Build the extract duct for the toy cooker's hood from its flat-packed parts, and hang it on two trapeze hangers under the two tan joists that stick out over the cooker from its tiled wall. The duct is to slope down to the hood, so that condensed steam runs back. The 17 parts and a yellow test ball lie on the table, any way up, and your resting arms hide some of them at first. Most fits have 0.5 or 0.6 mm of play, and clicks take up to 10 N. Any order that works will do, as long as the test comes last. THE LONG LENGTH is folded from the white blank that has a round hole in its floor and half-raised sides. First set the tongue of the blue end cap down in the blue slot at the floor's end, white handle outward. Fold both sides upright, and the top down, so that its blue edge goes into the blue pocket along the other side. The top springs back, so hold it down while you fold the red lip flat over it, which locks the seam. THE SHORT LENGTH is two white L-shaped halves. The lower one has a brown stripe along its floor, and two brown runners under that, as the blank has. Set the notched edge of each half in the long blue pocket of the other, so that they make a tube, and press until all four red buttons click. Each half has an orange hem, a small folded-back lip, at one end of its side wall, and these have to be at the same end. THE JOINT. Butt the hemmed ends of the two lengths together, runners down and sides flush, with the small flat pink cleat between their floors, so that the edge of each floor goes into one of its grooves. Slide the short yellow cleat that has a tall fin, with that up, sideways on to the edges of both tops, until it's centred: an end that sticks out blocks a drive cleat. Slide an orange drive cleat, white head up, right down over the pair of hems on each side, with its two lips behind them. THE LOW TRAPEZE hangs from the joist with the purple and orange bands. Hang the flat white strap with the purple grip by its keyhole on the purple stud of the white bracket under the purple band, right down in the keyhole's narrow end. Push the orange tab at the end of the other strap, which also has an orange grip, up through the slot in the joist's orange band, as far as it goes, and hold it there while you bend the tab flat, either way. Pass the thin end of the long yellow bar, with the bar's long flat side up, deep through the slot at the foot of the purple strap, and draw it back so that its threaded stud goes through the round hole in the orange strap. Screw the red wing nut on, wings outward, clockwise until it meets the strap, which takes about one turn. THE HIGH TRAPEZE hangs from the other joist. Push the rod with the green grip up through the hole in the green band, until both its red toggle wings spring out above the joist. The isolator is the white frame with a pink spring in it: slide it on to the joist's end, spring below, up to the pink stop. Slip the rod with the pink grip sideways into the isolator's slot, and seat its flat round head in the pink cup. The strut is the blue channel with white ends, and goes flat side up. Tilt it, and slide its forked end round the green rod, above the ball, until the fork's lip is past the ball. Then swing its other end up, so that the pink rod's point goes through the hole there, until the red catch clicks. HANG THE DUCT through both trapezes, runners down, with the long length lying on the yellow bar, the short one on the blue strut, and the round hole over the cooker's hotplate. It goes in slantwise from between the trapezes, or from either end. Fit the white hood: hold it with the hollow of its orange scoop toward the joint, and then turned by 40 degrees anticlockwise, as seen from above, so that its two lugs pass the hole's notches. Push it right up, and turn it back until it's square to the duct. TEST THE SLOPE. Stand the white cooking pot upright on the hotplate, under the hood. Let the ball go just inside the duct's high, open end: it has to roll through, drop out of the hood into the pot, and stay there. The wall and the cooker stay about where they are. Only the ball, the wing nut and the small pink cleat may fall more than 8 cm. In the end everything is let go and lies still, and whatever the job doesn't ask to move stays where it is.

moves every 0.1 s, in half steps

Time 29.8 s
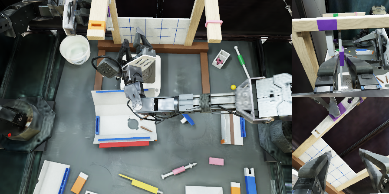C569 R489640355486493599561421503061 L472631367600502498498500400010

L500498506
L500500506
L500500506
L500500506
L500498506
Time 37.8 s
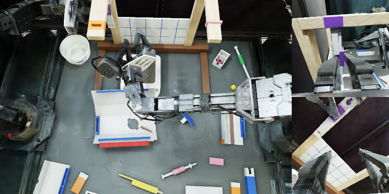C569 R489640355486493599561421503061 L473631370600498497497502400010

L500500500500500500491
hold
hold
hold
L501500502
L501500502
hold
hold
hold
hold
L503498503
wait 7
L500500503
L497502503
L498504501
L500506503
L504508499
L504510499
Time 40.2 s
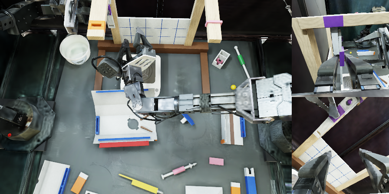C569 R489640355486493599561421503061 L473631370600498497497502400010

L504510502
L503514500
L501514502
L501514502
L501514502
L500516500
L501514502
L500514500
L500514500
L500516500
L501514502
L501514502
L498512501
L498506501
L497504500
L497500500500500500491
hold
L496502501
hold
hold
L497500503
L497502503
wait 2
L496502501
L491506502
L496508501
L496508501
L498512501
L503512500
L501514502
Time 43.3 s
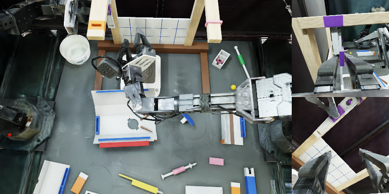C569 R489640355486493599561421503061 L473631370600497496496502400009

L501516502
L500518500
L498520501
L498520501
L498518501
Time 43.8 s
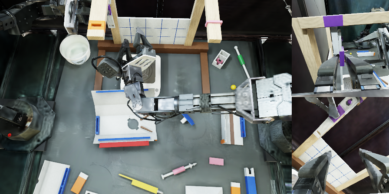C569 R489640355486493599561421503061 L473631370600496496496503400009

L497520500
L498518501
L498520501
L498518501
L498520501
L498518501
L498514501
L500510500
L501504502500500500491
L503500500
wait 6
L498502501
L496504501
L497506500
L500508500
L503510500
L506512500
L506514500
L504514499
L503516500
L500516500
L500518500
L501518502
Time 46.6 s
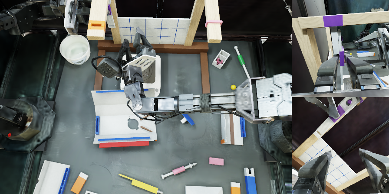C569 R489640355486493599561421503061 L473631370600495496496503400009

L502516499
L502516499
L500518500
L500518500
L500518500
L500518500
L502518499
L502516499
L502516499
L503514497
L505512496
L505514496
L506514498
L506516498
L506516498
L506518498
L507518496
L507518496
L507520499
L507520499
L507520496
L506520498
L507520499
L507520499
L509520498
L507520499
L506518498
L507520499
L506516500
L504512499
L503510500
L504506499
L503504500
L503502500
L504502502
